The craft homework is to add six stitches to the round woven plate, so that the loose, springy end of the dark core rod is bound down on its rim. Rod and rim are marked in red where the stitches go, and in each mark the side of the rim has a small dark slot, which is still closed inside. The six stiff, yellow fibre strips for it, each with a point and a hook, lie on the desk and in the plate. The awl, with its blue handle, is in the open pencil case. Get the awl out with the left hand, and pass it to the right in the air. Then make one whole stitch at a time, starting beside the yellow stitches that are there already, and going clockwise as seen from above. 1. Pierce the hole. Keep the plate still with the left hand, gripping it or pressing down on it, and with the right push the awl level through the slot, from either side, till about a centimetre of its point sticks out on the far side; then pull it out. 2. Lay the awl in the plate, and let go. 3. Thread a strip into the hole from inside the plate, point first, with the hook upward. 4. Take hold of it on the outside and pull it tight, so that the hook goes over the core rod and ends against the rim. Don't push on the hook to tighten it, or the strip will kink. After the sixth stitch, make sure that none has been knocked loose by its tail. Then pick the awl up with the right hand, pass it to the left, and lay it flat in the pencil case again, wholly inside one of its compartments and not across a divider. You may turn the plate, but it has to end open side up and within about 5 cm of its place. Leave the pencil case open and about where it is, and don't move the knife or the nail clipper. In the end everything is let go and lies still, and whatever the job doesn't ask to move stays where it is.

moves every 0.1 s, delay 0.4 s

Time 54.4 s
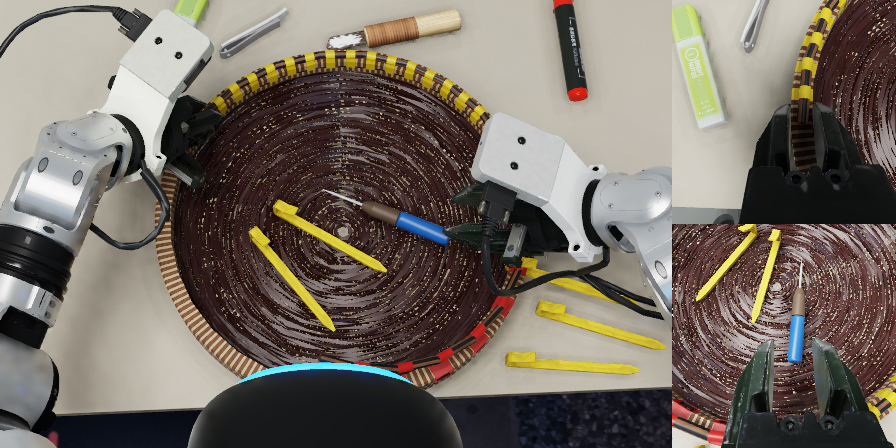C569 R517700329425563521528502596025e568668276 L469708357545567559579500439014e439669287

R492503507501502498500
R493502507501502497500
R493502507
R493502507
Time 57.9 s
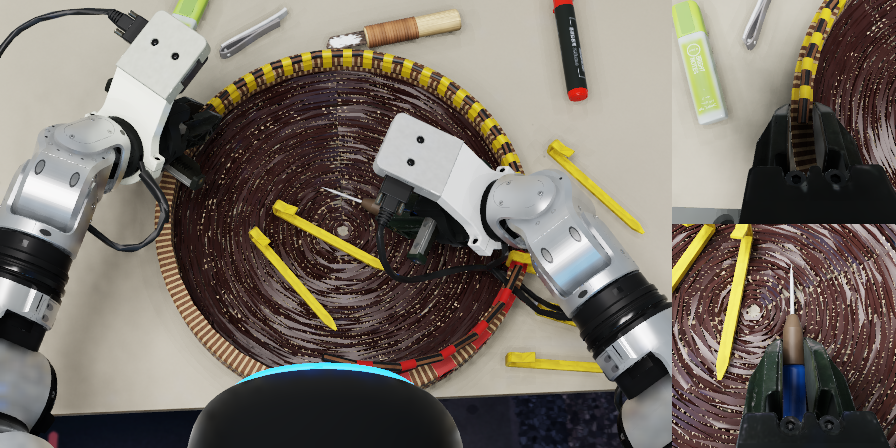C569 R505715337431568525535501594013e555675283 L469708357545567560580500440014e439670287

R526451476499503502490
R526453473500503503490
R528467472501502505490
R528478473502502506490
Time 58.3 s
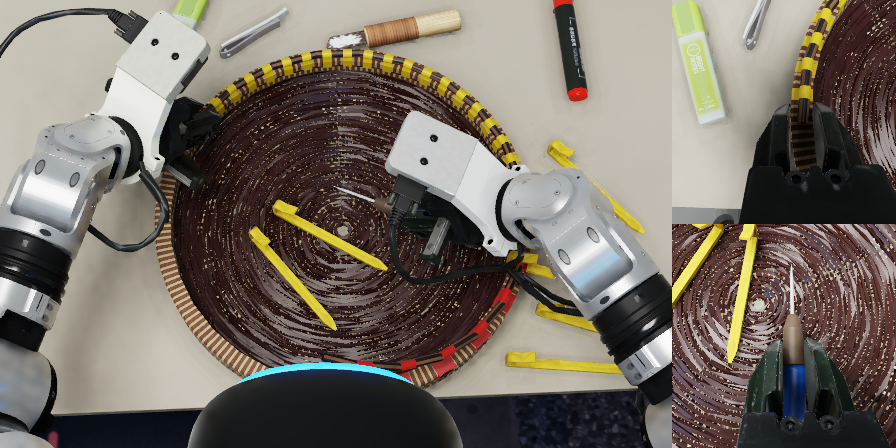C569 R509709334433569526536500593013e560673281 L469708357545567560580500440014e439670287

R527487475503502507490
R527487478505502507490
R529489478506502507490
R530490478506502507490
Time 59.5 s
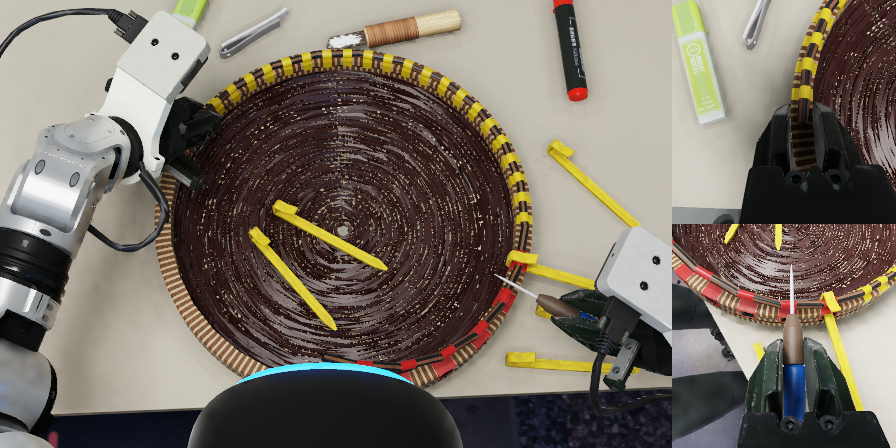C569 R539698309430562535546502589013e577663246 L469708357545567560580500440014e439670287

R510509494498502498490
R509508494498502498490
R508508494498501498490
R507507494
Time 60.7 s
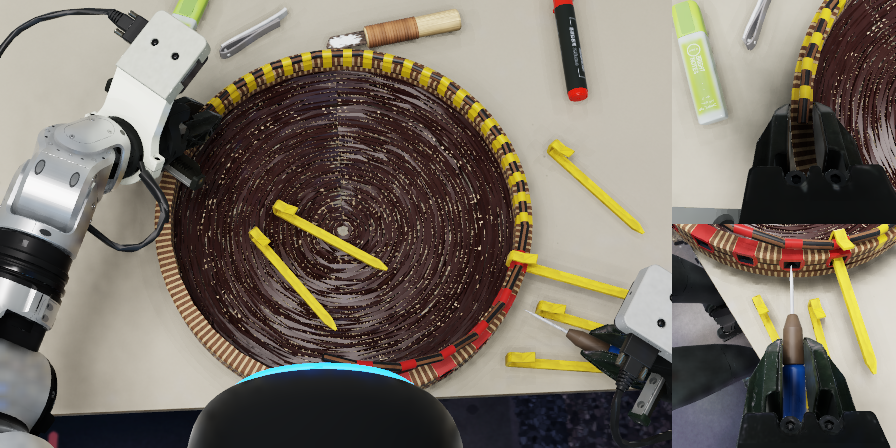C569 R546705304435568535547500588013e577663242 L469708357545567560580500440014e439670287

R502502498
hold
hold
hold
hold
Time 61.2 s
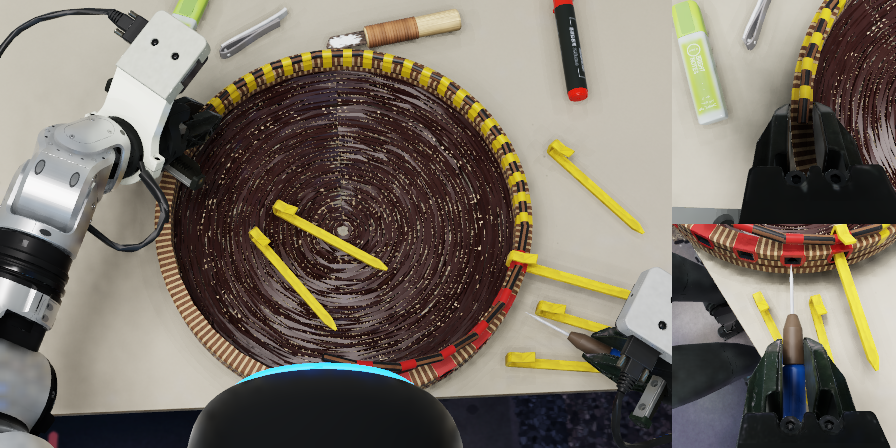C569 R546705304435568535548501588013e577663241 L469708357545567560580500440014e439670287

hold
R500502501
R499504502501501499490
R497507503
R496508504
R491506505
R490505506
R488503506
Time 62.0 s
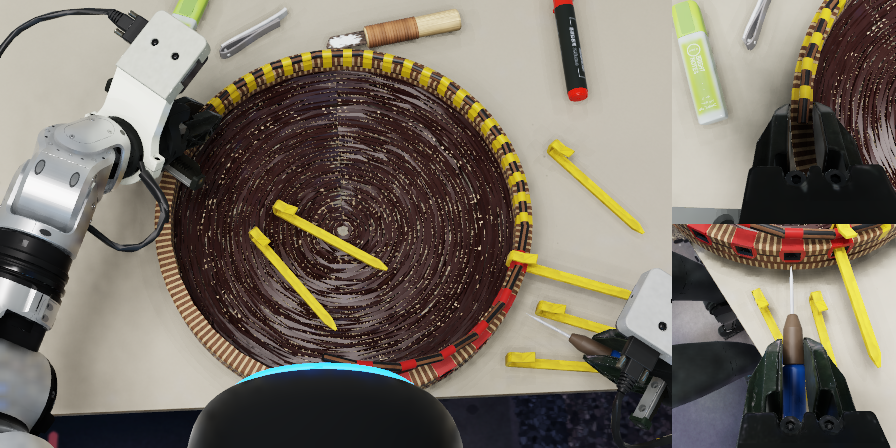C569 R546707304436568535548501587013e577663242 L469708357545567560580500440014e439670287

R487501505
R488501504
R490500504
R491500504
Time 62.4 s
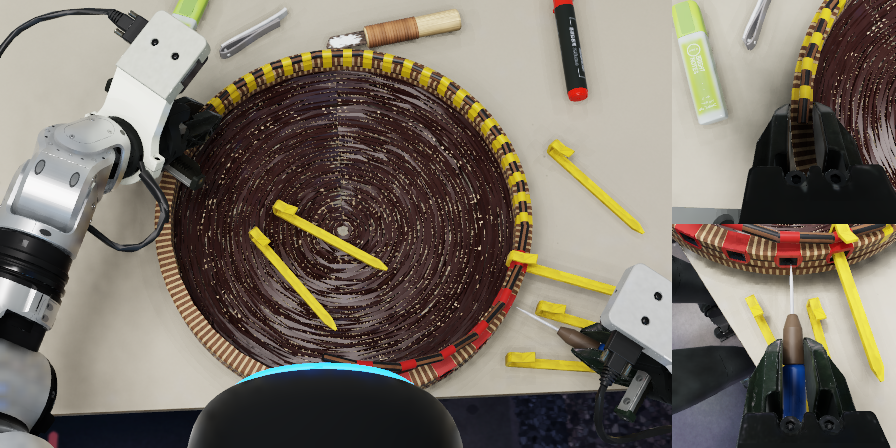C569 R544708306436568536549500587013e576665243 L469708357545567560580500440014e439670287

R490499505
R489499505
R491499504
R495499501
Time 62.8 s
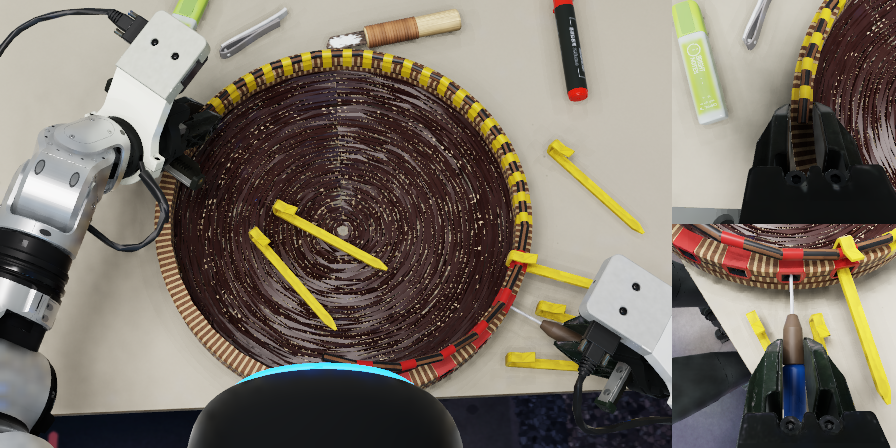C569 R541709307437569535549500587013e576666245 L468708357545567560580500440014e439670287

R497499500
R497499500
R497499500
R497499500
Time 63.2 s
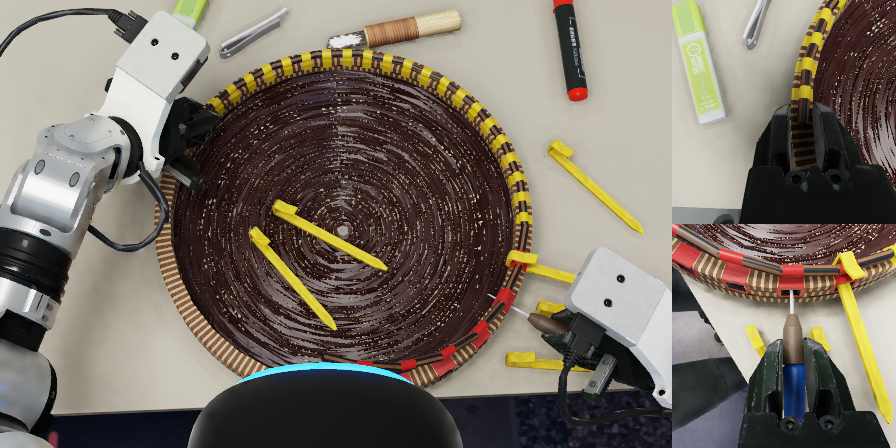C569 R539709308437569535549500587013e576667247 L468708357545567560580500440014e439670287

R497499500
R498499500
hold
hold
hold
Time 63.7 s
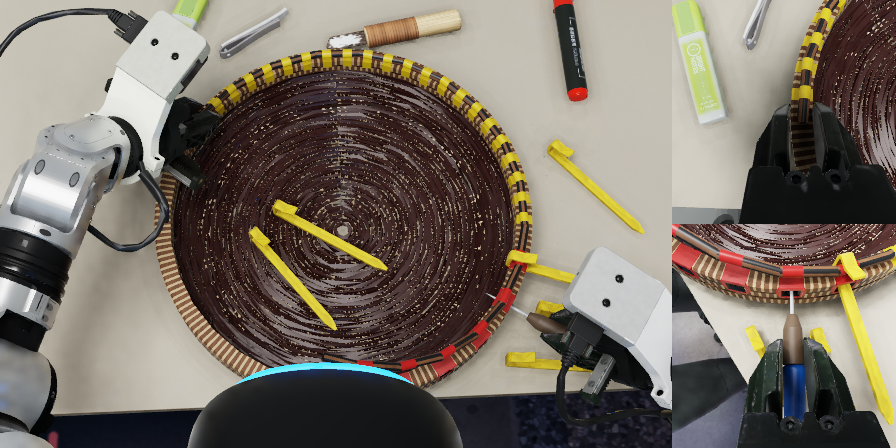C569 R538709309437569536549500587013e576667247 L468708357545567560580500440014e439670287

R503500498
R507500496
R515500492
R522500489
R525494489501501501490
R524488491503501502490
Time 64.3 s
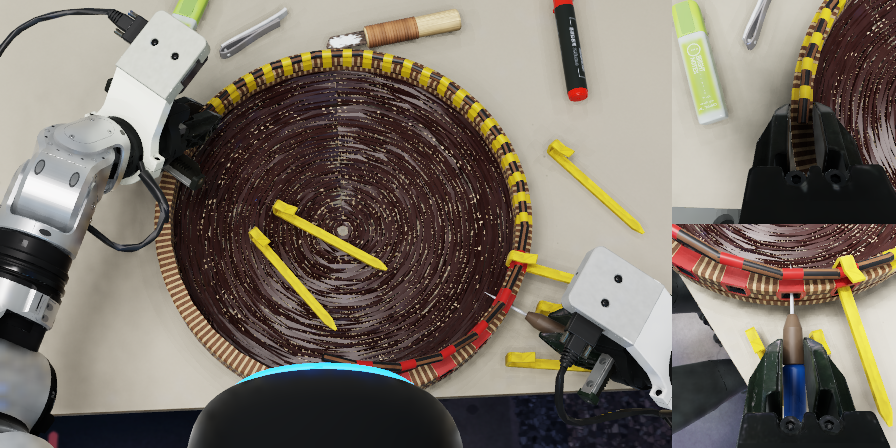C569 R538709308437568536549499587013e576667246 L468708357545567560580500440014e439670287

R514473499505501505490
R504461505507501508490
R488466515505503506490
R476479520502505503490
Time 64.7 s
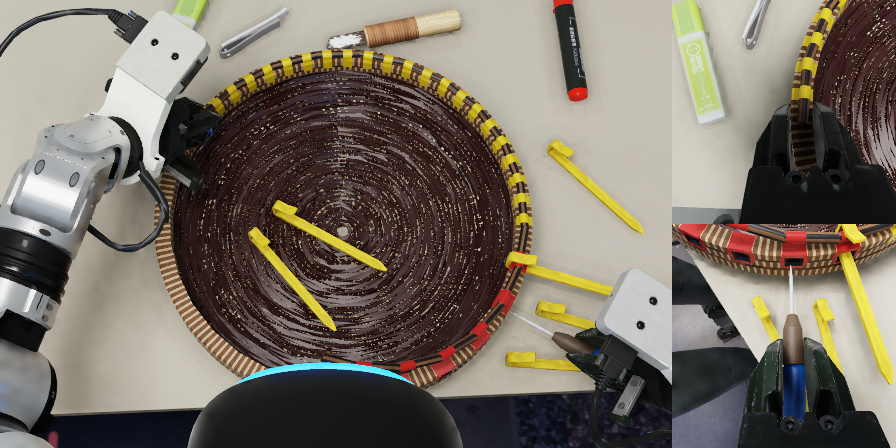C569 R544708304436568536549501587013e576664242 L469708357545567559580500440014e439670287

R474490521499506500490
R473499519496506499490
R472504520495507497490
R470506521495507496490
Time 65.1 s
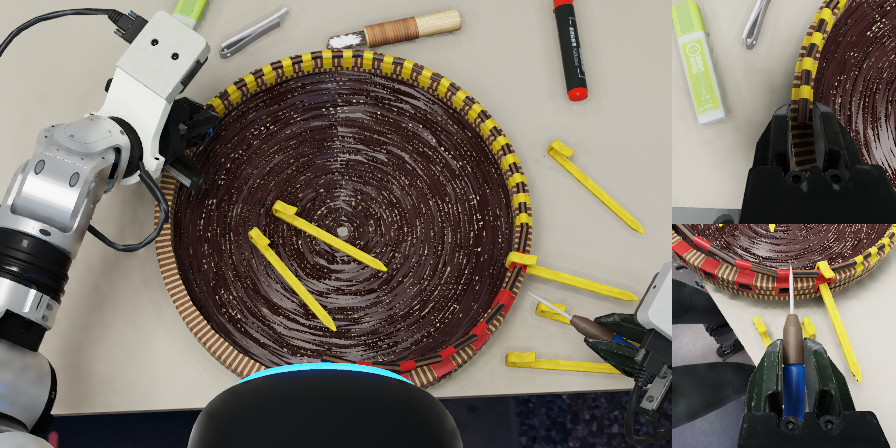C569 R544697307431560541551499586013e577662241 L469708357545567559580500440014e439670287

R481509511494505497490
R481510510494505497490
R478508516495506496490
R470505522496507496490
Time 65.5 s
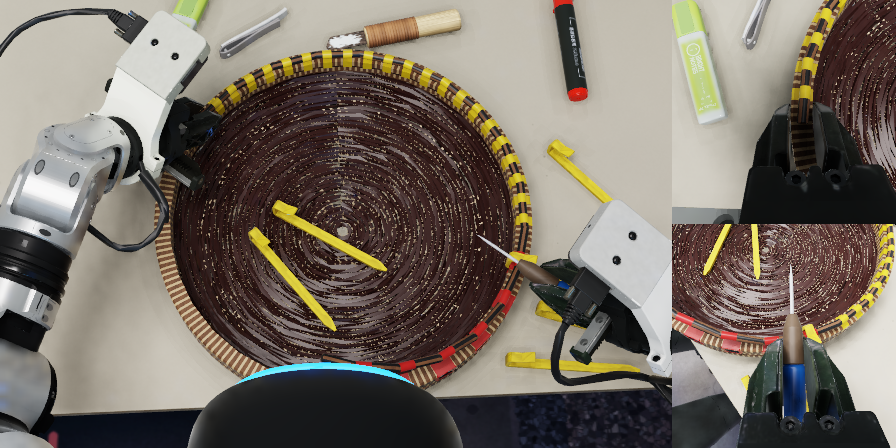C569 R533694316434560546556498583013e577664251 L469708357545567559580500440014e439670287

R482509512494505496490
R485514513494506495490
R482514519496507495490
R475512522496506496490
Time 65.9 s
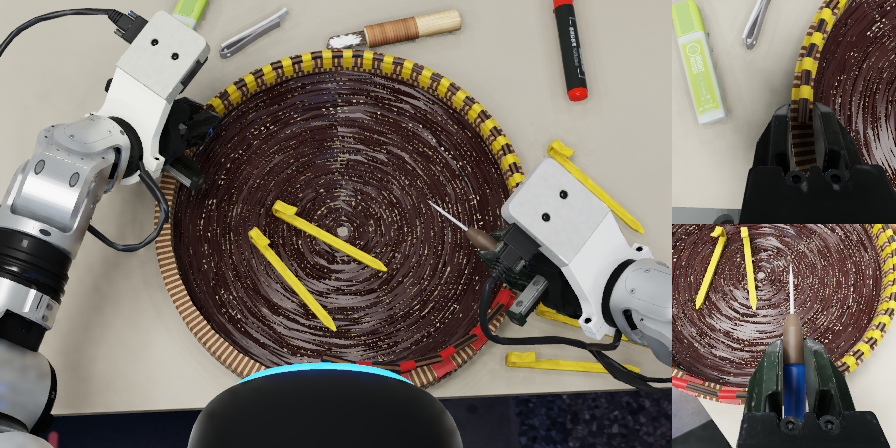C569 R523694322438562547560499580013e574668262 L469708357545567559580500440014e439670287

R483524518496506496490
R490531514497505496490
R493531513500505497490
R494523512501503498490
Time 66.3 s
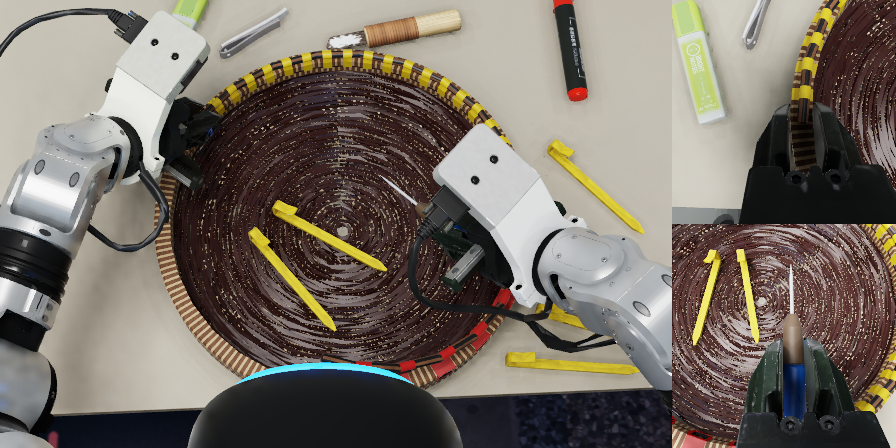C569 R514696328442566548564501577013e566673273 L469708357545567559580500440014e439670287

R496518509501502498490
R498515507
R497512506
R498510505502501499490
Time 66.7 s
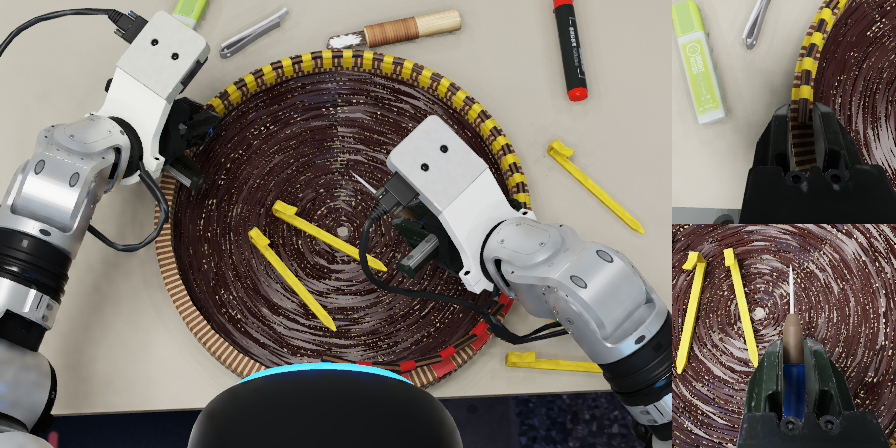C569 R508706332446569548567502574013e559677278 L469708357545567559580500440014e439670287

R499509504
R499508504
R499506504
R499506503
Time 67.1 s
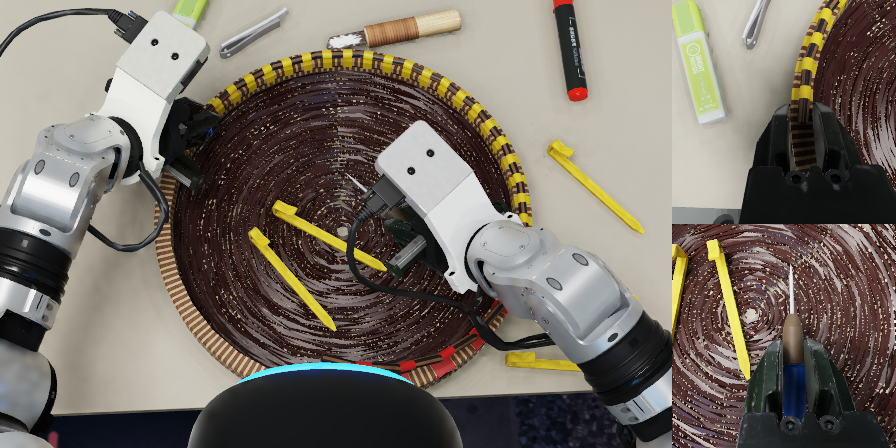C569 R507711333448570549569501572013e557678278 L469708357545567559580500440014e439670287

R500506502
R500504502501501500516
R500501502501501500516
R500499502501500500513
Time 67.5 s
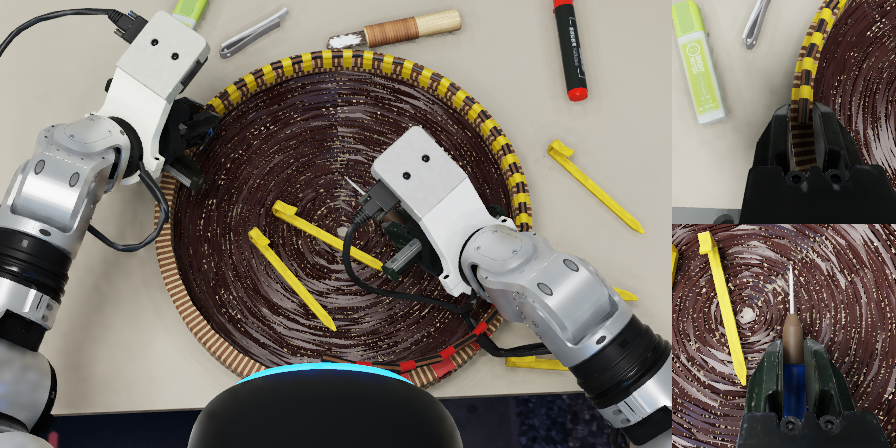C569 R507714334448570549569500572013e557679277 L469708357545567559580500440014e439670287

R501499503
R501499503
R501499503
R500499502
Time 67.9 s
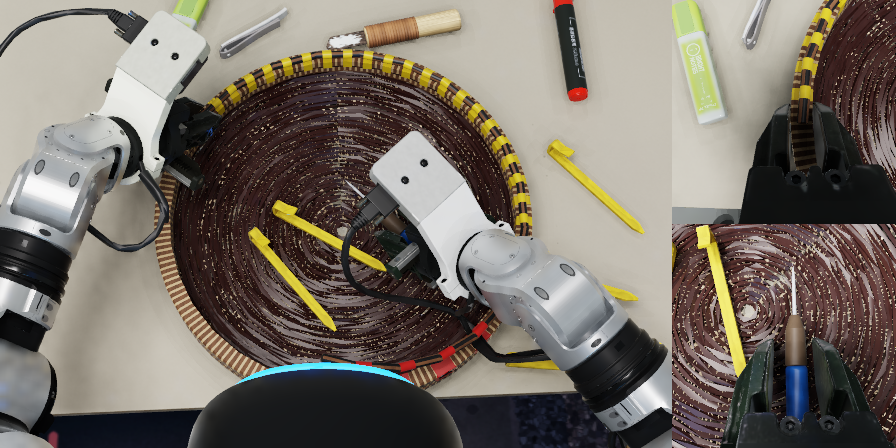C569 R507716334448570549569501572026e556680277 L469708357545567559580500440014e439670287

hold
hold
hold
hold
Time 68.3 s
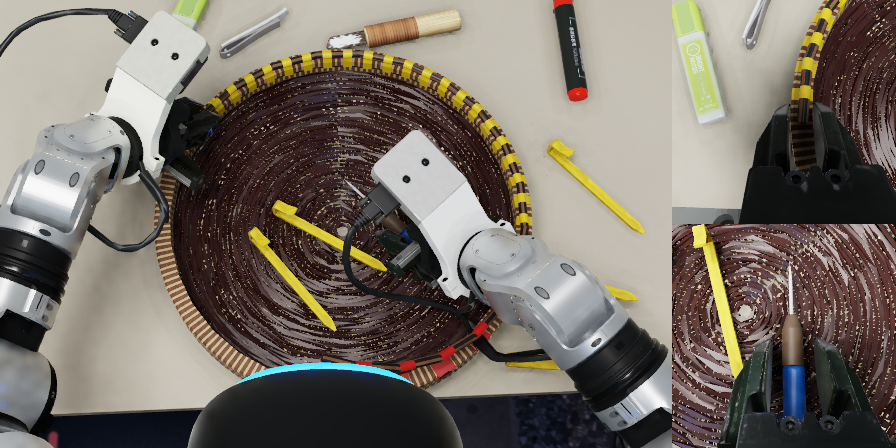C569 R507716334448570550570501572027e556680277 L469708357545567559580500440014e439670287

hold
R503491500
R505483501
R521471502498500499500
R534465504497501498500
R542469504497501498500
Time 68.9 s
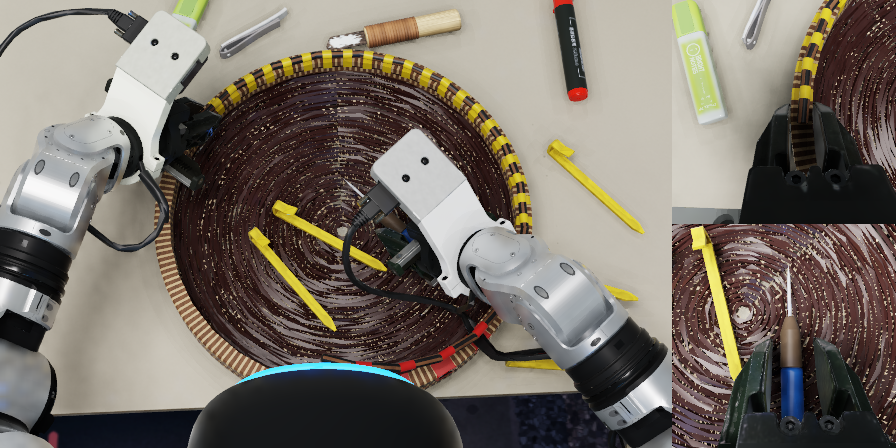C569 R507715335448569550570500572027e557679277 L469708357545567559580500440014e439670287

R537475503497500499500
R536480504497500499500
R524486504
R527493505
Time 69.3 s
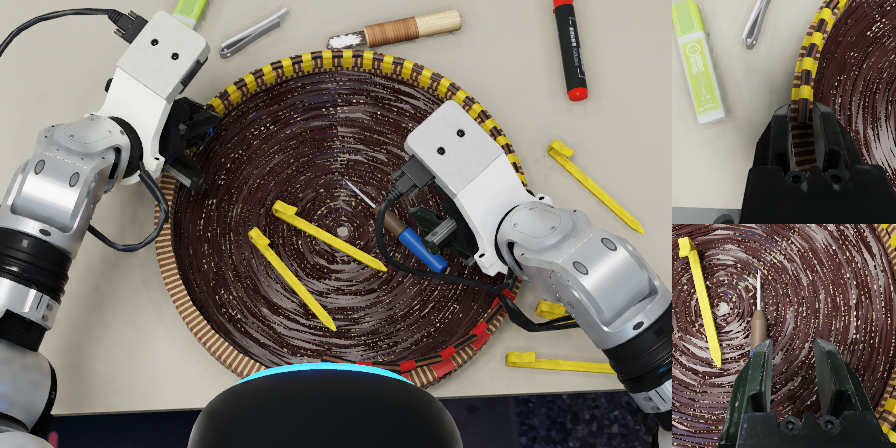C569 R516706336451571550570499571027e561674278 L469708357545567559580500440014e439670287

R532496505498501500500
R544497508498502498500
R531500504498502498500
R529504505
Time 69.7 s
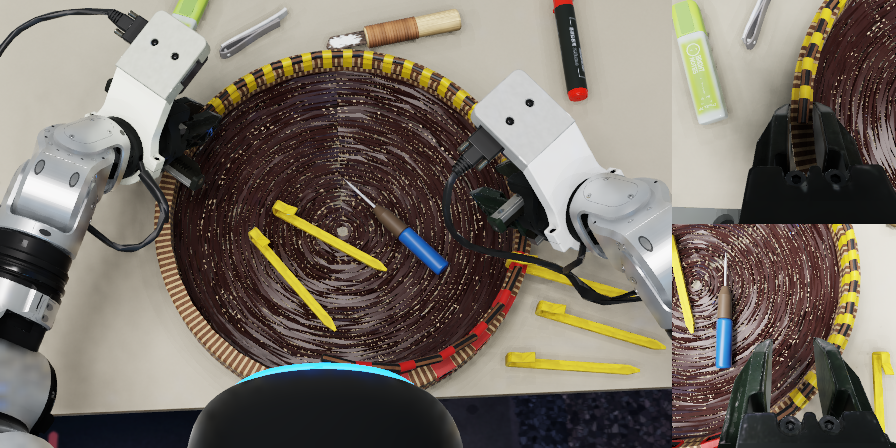C569 R526700337451574547569500572027e568666278 L469708357545567559580500440014e439670287

R529508505499501499500
R534511506498502498500
R530510505498502498500
R522505504
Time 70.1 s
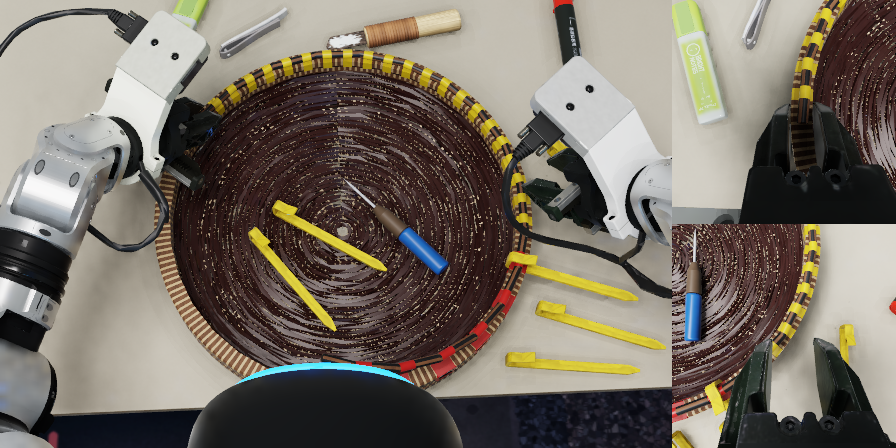C569 R537700339453575546570501571027e571662276 L469708357545567559580500440014e439670287

R519504503
R516504503500501498500
R515504503
R514504502
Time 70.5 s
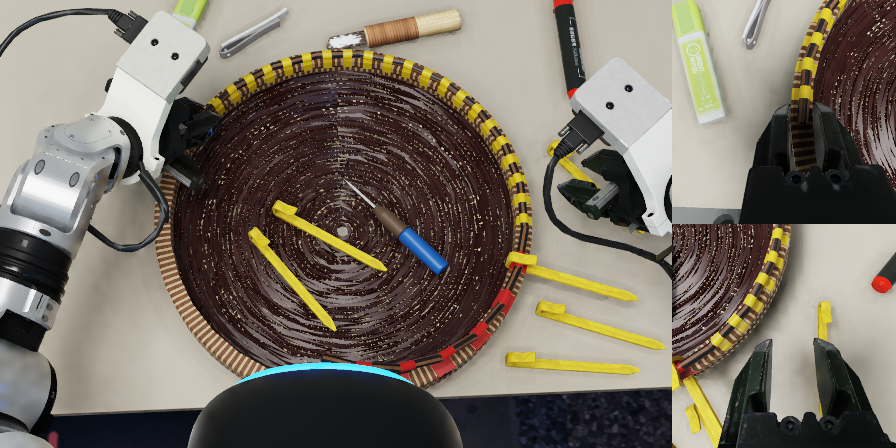C569 R546703340453577544570502571027e571662275 L469708357545567559580500440014e439670287

R511504502
R510504502
R510504501
R510503501
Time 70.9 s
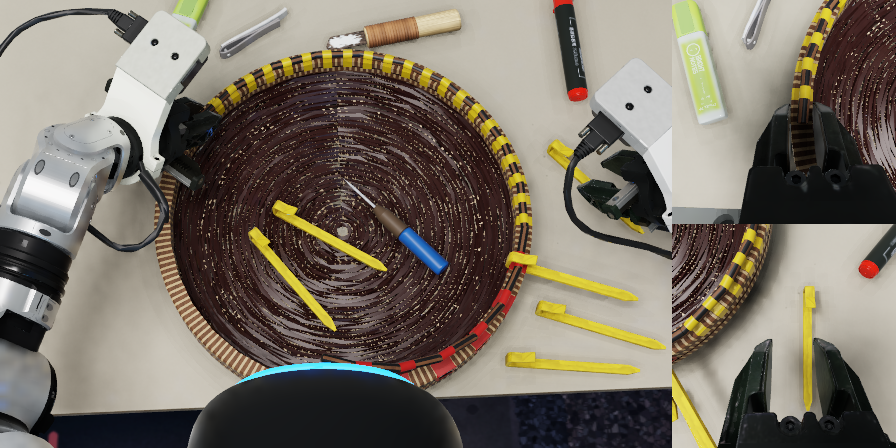C569 R550705341455578544570501571027e571662275 L469708357545567559580500440014e439670287

R508502501
R505501500
R504500500
R503499500
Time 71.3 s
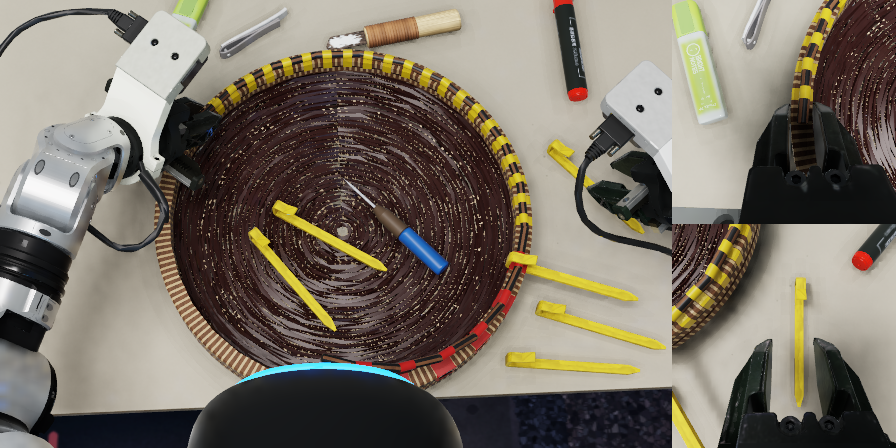C569 R552707341455578544570501571027e571662276 L469708357545567559580500440014e439670287

R503499500
R503499500
R503499500
R503500500
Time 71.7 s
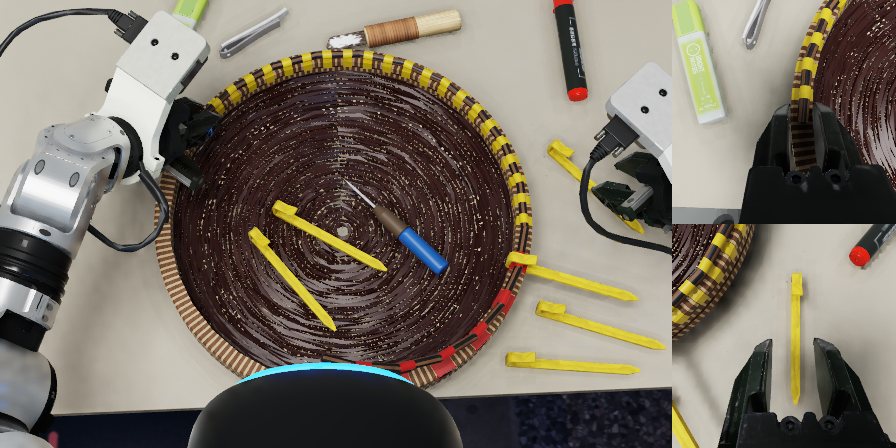C569 R553707341455578544570501571027e571662276 L469708357545567559580500440014e439670287

R502500500
hold
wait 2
R497505503
R495511506
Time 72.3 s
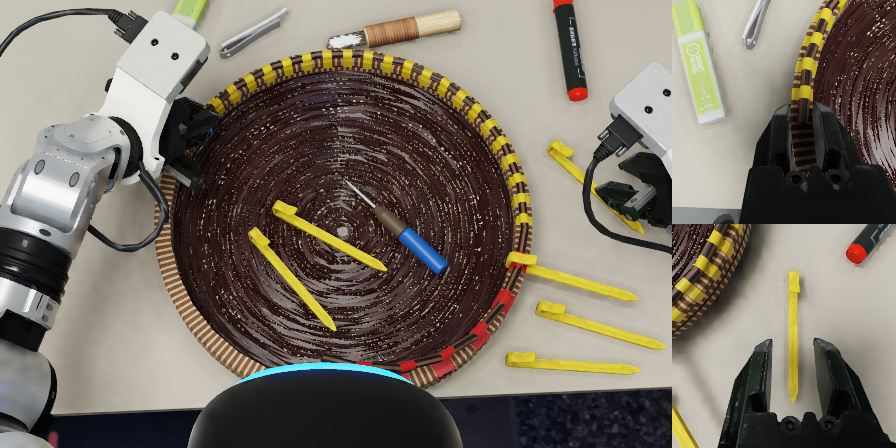C569 R554707341455578544571500571027e571662276 L469708357545567559580500440014e439670287

R491519511
R488524514
R489523513
R493519510
R495513507
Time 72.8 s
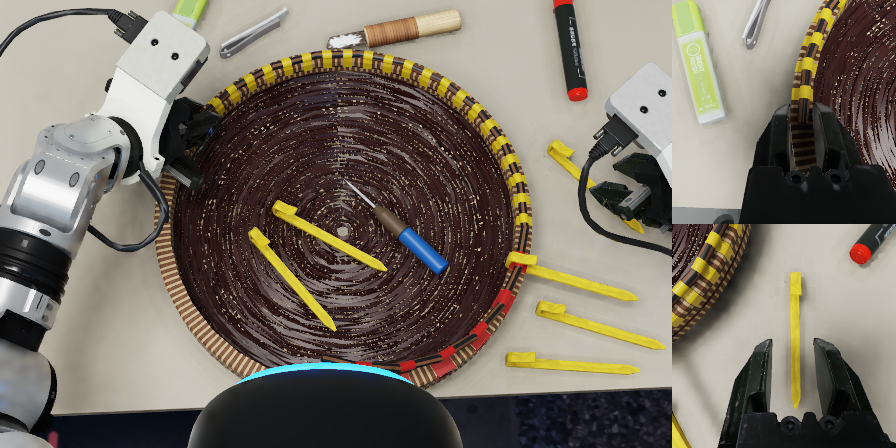C569 R552709342454577544571502570027e570663277 L469708357545567559580500440014e439670287

R495510506
R495506504
R497506501
R497506498498499498473
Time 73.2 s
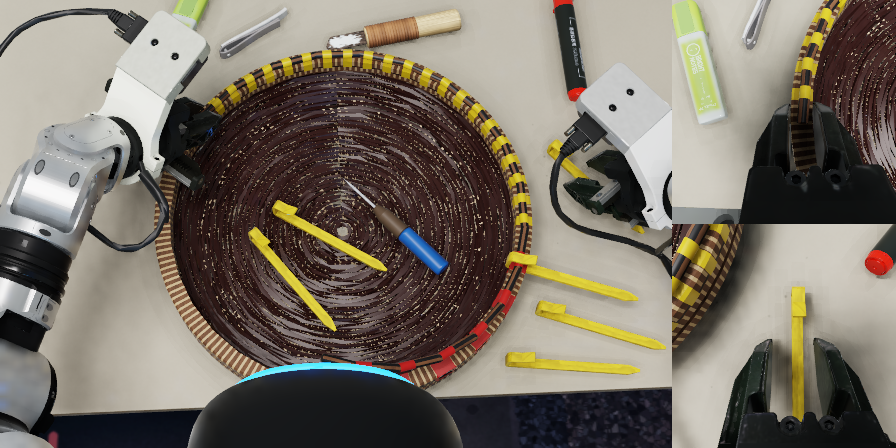C569 R549716346454577544571502570027e565667281 L469708357545567559580500440014e439670287

R497506498498499498473
R498506498498499498484
R498506497498499499494
R499506497498499499494
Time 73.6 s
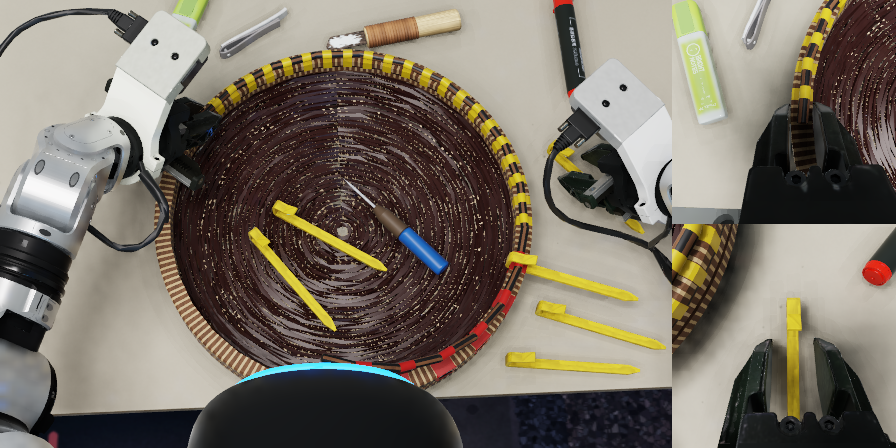C569 R548717348454577545571501570022e563667283 L469708357545567559580500440014e439670287

R499505497498500499494
R498499496
R497492496498499499494
R489476492499494500494
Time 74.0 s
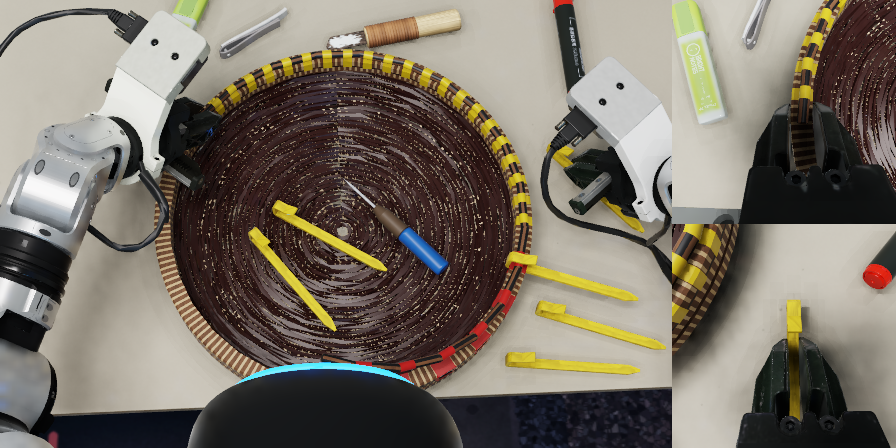C569 R548717348455577545571500571007e562667283 L469708357545567559580500440014e439670287

R482460491500491501494
R471448489502486502494
R463445487502484503494
R459456485502485503494
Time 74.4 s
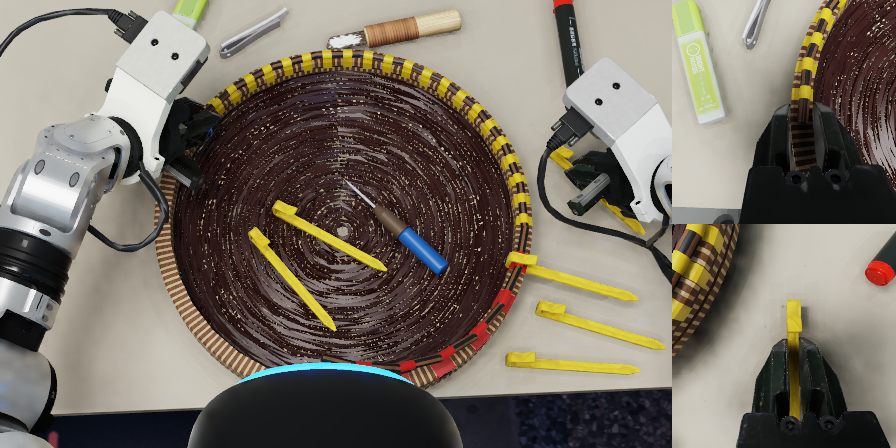C569 R548716347457579543571500570007e563666283 L469708357545567559580500440014e439670287

R458470483502487502494
R462481484501490502494
R463485486503492502494
R462489486503494502494
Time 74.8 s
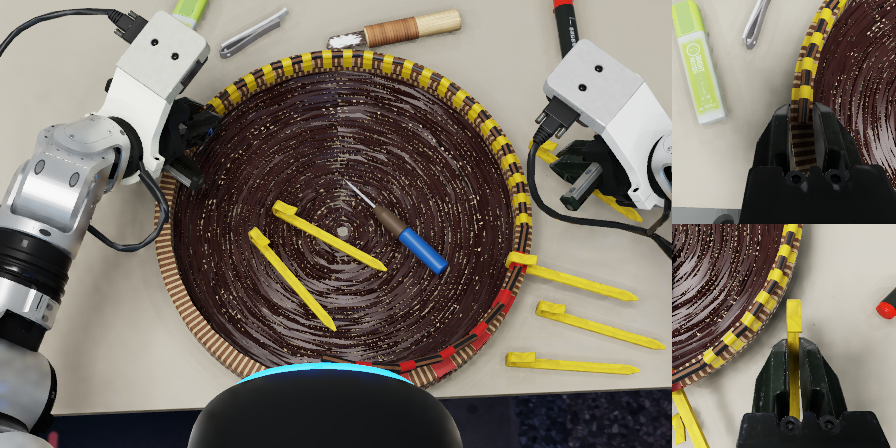C569 R540702343451579537560500580007e567661281 L469708357545567559580500440014e439670287

R458492484503494502494
R462495484502497502494
R467496486
R474495489
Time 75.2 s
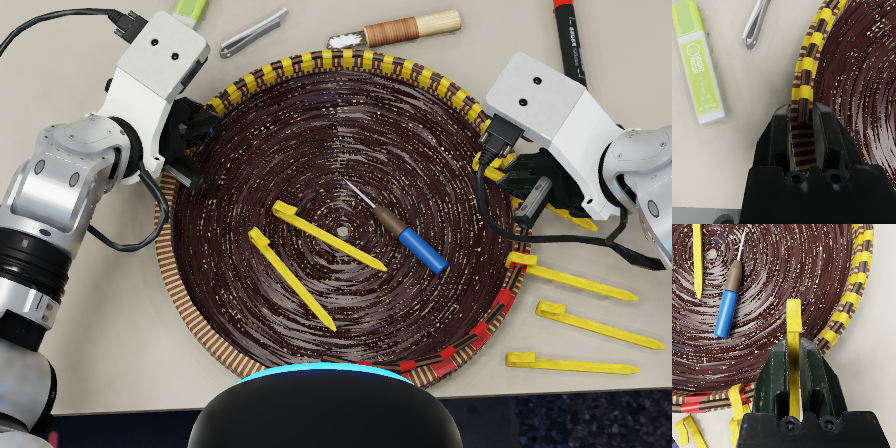C569 R527698336447579530551502586007e567660282 L469708357545567559580500440014e439670287

R479495492
R483495494
R488495497
R490495498
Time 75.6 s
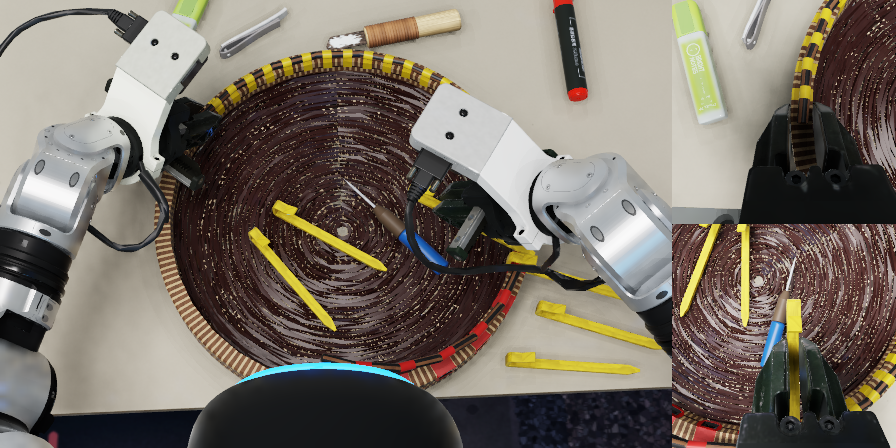C569 R515698330445579528548502588007e564664283 L469708357545567559580500440014e439670287

R491495498
R489495497
R490495498
R489495498
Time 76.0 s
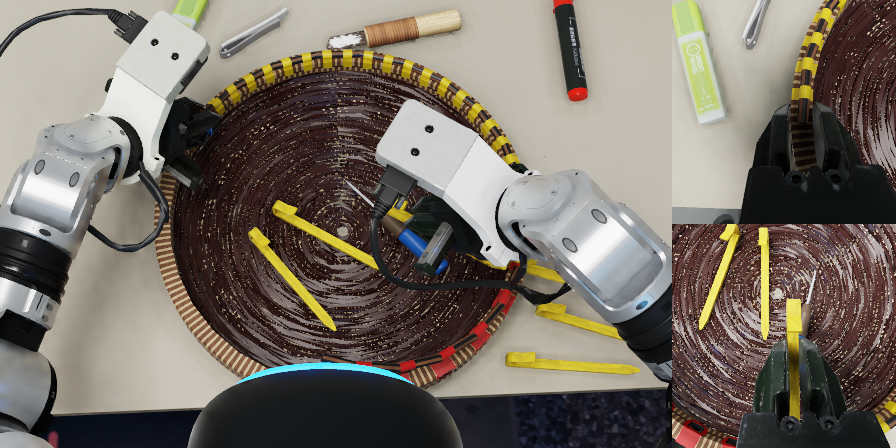C569 R510699328445579528548502588007e561667285 L469708357545567559580500440014e439670287

R490495498
R492495499e500496503
R495495500e503494502
R496495500
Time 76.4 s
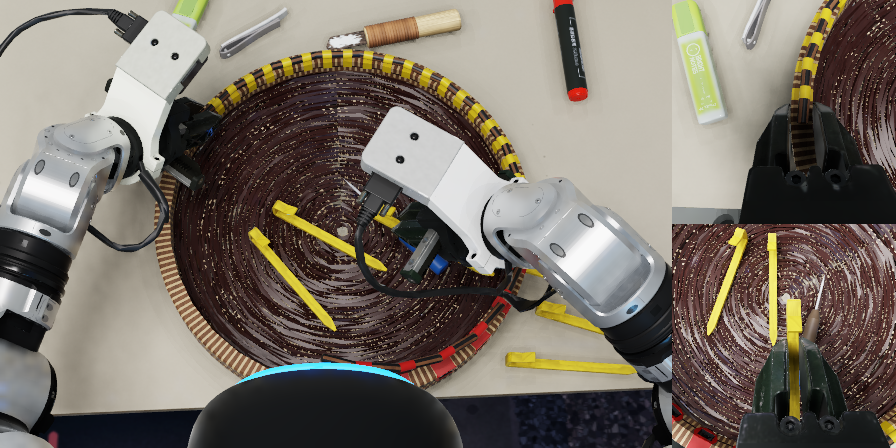C569 R507699327446579528548502588007e559669285 L469708357545567559580500440014e439670287

R495494501
R497494503
R497494503
R498495502
